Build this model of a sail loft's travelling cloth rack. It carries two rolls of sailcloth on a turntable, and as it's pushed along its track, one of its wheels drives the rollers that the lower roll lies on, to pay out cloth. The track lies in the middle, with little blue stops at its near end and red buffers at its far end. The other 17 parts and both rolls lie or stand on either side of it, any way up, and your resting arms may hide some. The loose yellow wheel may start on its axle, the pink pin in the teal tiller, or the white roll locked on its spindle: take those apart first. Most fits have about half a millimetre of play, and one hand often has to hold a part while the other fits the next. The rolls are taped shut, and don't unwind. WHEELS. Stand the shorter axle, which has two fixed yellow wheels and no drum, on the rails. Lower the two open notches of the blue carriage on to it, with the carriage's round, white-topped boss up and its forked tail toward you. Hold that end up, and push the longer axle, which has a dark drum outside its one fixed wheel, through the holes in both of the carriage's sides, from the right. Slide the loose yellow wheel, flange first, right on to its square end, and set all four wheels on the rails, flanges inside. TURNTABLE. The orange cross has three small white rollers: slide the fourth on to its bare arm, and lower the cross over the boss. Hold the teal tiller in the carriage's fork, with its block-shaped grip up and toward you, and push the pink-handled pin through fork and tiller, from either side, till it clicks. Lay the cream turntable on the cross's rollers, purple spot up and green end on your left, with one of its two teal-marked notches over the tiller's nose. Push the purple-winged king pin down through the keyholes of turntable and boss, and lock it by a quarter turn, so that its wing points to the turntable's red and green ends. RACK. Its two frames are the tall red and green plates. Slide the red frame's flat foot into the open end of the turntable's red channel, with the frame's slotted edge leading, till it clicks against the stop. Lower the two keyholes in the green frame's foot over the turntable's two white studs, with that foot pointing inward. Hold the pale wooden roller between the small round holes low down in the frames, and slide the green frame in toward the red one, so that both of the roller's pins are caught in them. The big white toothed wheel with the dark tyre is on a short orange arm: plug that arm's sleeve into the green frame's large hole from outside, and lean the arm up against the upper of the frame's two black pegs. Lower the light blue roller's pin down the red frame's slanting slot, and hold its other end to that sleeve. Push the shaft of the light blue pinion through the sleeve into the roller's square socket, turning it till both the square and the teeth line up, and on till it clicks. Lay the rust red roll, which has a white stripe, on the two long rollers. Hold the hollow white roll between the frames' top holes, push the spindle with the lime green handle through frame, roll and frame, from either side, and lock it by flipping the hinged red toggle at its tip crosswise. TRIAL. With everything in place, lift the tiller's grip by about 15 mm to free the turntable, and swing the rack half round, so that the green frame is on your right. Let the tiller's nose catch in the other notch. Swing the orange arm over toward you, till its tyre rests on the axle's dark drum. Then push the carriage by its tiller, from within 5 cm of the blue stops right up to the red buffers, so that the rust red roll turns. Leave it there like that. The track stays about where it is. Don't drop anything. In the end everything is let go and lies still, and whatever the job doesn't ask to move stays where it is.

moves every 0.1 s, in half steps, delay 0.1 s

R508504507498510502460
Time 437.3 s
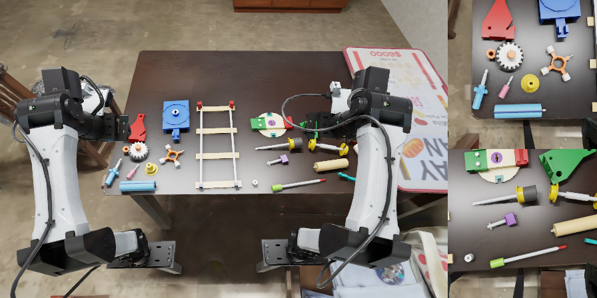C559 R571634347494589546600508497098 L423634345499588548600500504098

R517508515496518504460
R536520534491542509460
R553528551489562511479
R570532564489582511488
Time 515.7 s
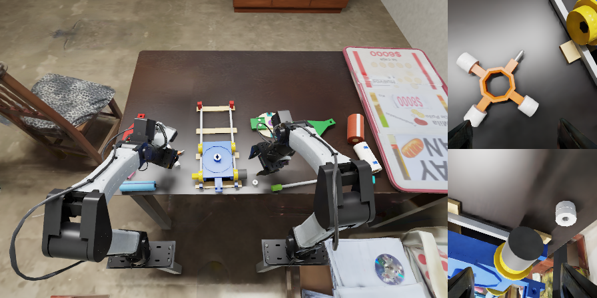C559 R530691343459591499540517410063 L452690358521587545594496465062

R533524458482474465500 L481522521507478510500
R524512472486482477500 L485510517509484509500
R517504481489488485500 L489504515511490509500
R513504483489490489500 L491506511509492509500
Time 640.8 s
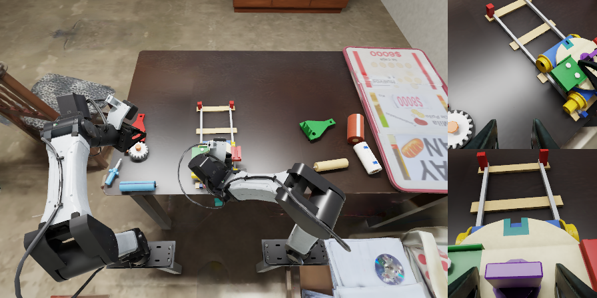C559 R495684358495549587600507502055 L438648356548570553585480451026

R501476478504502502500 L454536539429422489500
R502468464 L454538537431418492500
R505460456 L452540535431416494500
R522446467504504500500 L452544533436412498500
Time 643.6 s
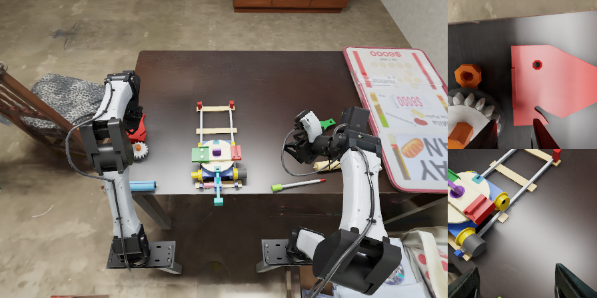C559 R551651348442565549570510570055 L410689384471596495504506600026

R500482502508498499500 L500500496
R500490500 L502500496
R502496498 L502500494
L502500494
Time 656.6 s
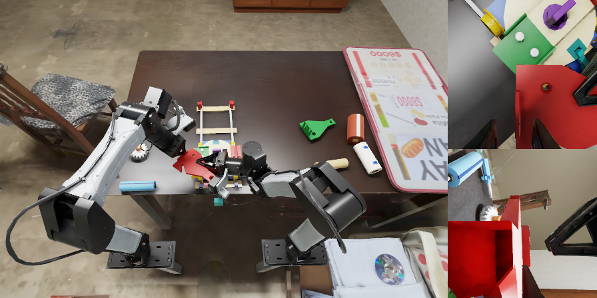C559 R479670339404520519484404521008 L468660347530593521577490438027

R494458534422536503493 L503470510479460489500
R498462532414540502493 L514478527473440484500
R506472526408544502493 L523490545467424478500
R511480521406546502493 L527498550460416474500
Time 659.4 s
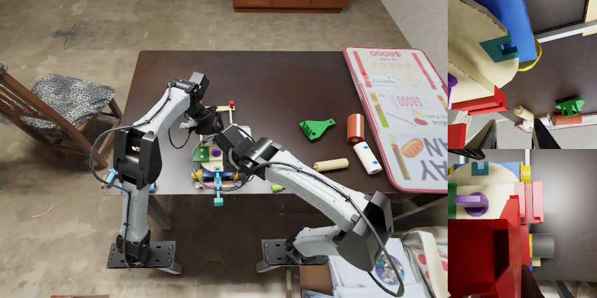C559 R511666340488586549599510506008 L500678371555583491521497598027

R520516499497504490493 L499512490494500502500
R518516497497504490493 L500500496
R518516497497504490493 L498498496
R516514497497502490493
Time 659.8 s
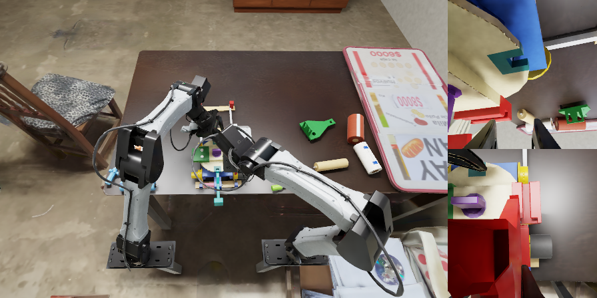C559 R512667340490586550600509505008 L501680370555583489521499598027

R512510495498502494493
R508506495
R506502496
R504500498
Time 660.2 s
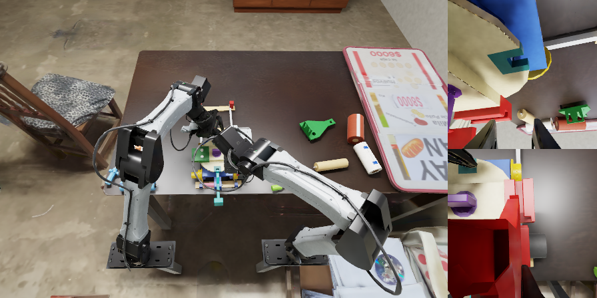C559 R513668340493587549600506504008 L501680370555583489521499598027

hold
hold
hold
hold
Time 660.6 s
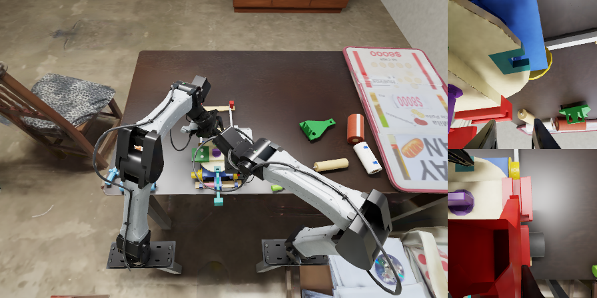C559 R514668340493587549600506504008 L500680370555583489521500598027

hold
hold
L500498500500500500473
L500498500500500500473
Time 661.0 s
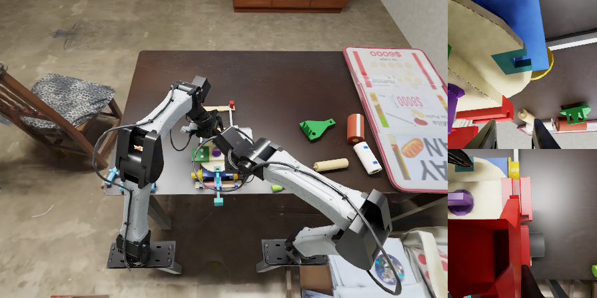C559 R514668340493587549600506504008 L500680370554583488521500598010

L500498502502500500490
hold
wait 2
R498502500 L508508499
R498504502 L516518497
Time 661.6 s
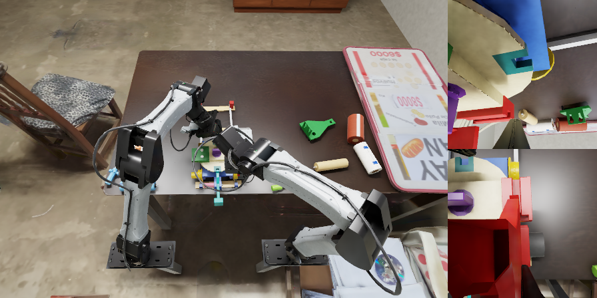C559 R514668340493587549600506504008 L500680369554583488521501598000

R498504502 L516514499
R498504504502500500493 L520510505506500498500
R496504506 L519508511508498497500
R496504506 L517510511508498497500
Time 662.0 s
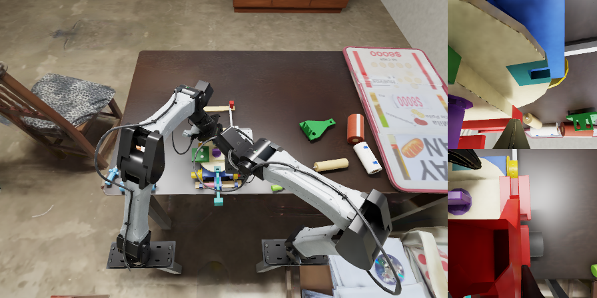C559 R514669340494587548600505503008 L502684367553583485521503598000

R497502508 L517510509508498497500
R495500508 L515504513508498497500
R495500508 L515502513508498497500
R493500508 L517502513508498497500
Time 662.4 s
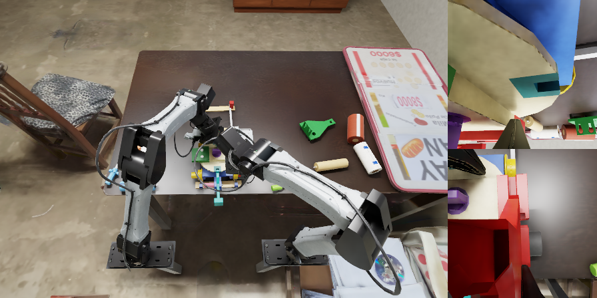C559 R515669340494588548600505503008 L503686366553583485521504598000

R493500508 L517508509508498497500
R493498508 L515506509508498497500
R495500508 L511502511508498497500
R496500506 L509494515510498497500
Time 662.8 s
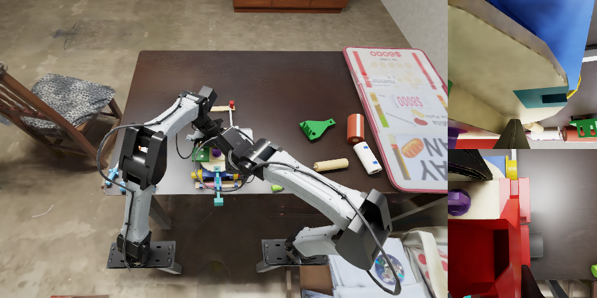C559 R514669340494587549600506503008 L504688365553583485521504598000

R496500504 L507492516508498497500
L507492514508498497500
L505492512508500497500
L505492510506500500500
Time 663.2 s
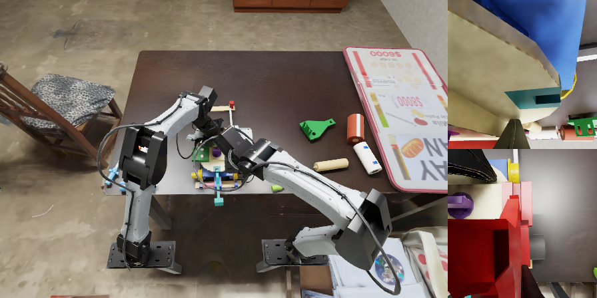C559 R514669341493587549600506503008 L505688366554583487520502598000

L502492506
L500494504
L500494504
L498494504
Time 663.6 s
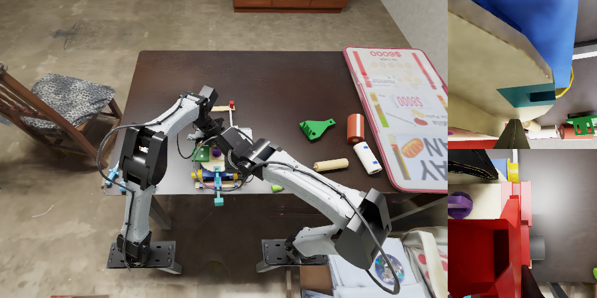C559 R514669341494587549600505503008 L505688367554583487521502598000

L500492504
L500492504
L500492504
L500492504
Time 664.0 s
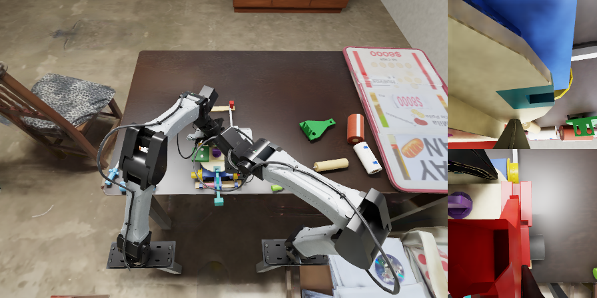C559 R514669341494587549600505503008 L505688367554583488520501598000

L500492502
L500494500
hold
hold
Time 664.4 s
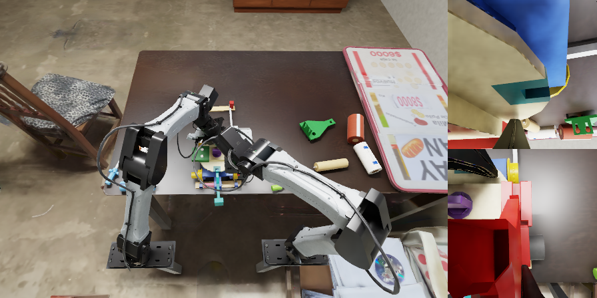C559 R514669341494587549600505503008 L505687367554583488520501598000

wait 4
R500502502
R500506502
R498508504
R498510504
R500512504
R500512504
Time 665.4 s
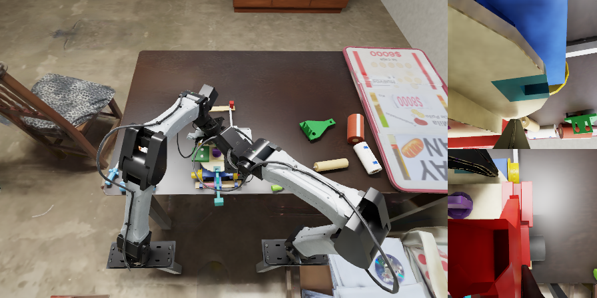C559 R513669341494587549600505504008 L505687367554583488520500598000

R502514504 L502502496
R504516504 L501502490496500500500
R506518506 L503504486
R506520506 L503504482494502500500
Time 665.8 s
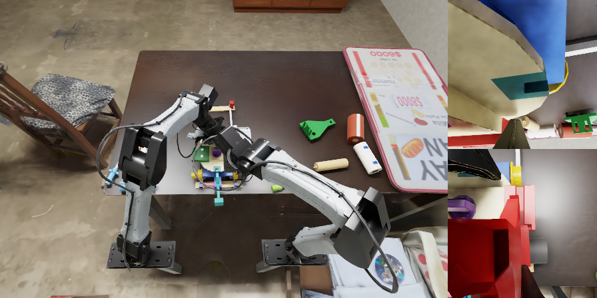C559 R513669342493586550600506504008 L505686367554583489520500598000

R504520506 L501506482494502500500
R503520508 L499510484494500500500
R503518510 L499512484492500501500
R503516512 L499512484492500501500
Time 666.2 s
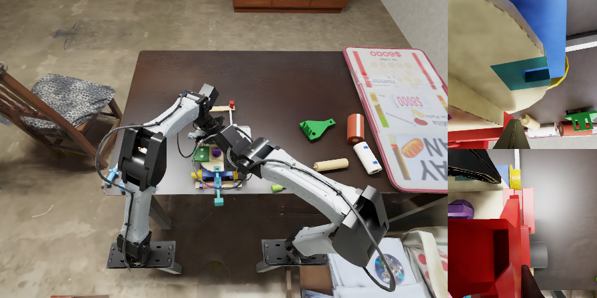C559 R513670344493586551600506503008 L506685367555583489521499598000

R503516510 L499514484492500501500
R503516510 L499514484492500501500
R502516506 L499514484492500501500
R502516502 L499512488494500500500
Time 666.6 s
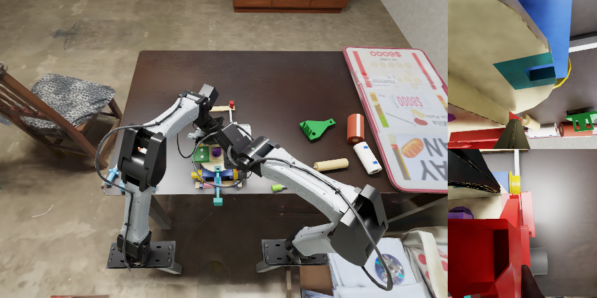C559 R513670346493585552600506503008 L506686366554583488521501598000

R502516500 L501506492
R502516498494498498493 L502504494
R502516498 L502504494
R502514494494498498493 L502504494
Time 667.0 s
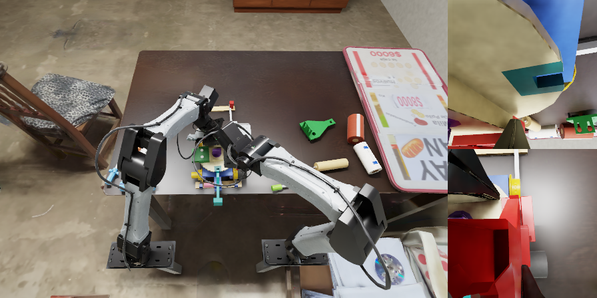C559 R513670347493585552600506504008 L506687366554583488520501598000

R502514494494498498493 L502504494
R501514492494498498493 L502504496
R501514492494500498493 L500504496
R501514492 L500504496
R501514492 L500504496
R501514492 L500504496
R501514492 L500504496
R501514492 L500504496
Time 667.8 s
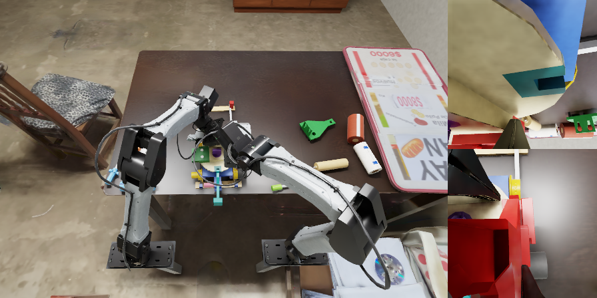C559 R513670347493585552600506504008 L506687365555583488520501598000

R501514492 L500504498
R501514492 L498504498
R501514492 L498504498
R502510498496500498493 L500504496
R500506502498500498493 L502502494
R500510506 L501504490496502500500
R503512508 L501504486
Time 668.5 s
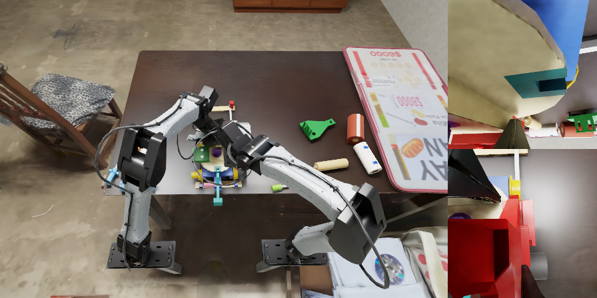C559 R513670347493585552600506504008 L506687365555583487520502598000

R503512512 L501504488
R503512514 L499504490
R501512516 L499502490
R501512516 L499502488
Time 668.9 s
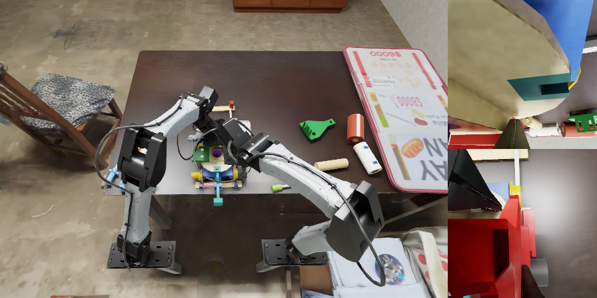C559 R513670350493585552600506503008 L506687365555582487521502598000

R501512510 L499502488
R501512510 L499502488
R501512512 L499502490
R501512510 L499502490
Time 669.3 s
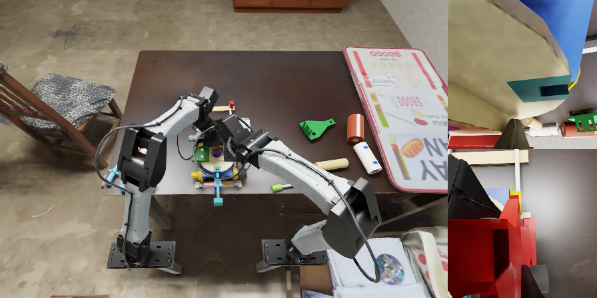C559 R513670352493585552600506504008 L506687365555582487521501598000

R501512512 L499502490
R503512512 L499502490
R503512510 L499502490
R502512506 L499502492
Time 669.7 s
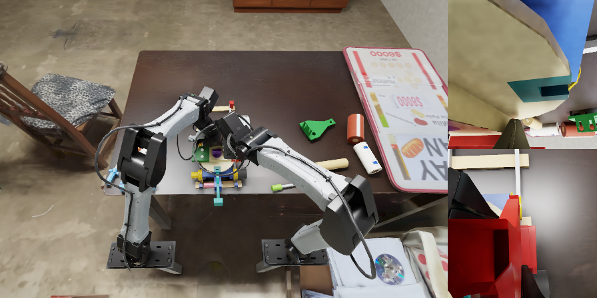C559 R513670354493585552600506504008 L506687365555582487521502598000

R502512500 L499500492
R502514498 L498500494
R502514498 L498500494
R502514498 L498500494
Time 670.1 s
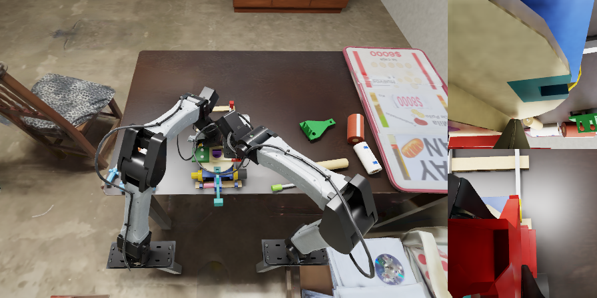C559 R513670355493585552600506504008 L506687364555582487521502598000

R502514498 L498500494
R502512498 L498500494
R502514498 L498500494
R502514498 L498500494
R502512498 L498500496
R502512498
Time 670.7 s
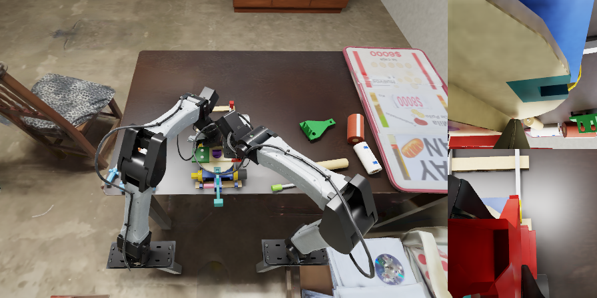C559 R513670355493585552600506504008 L506687364555582486521503598000

R502514498
R502514498
R502514498
R502514498
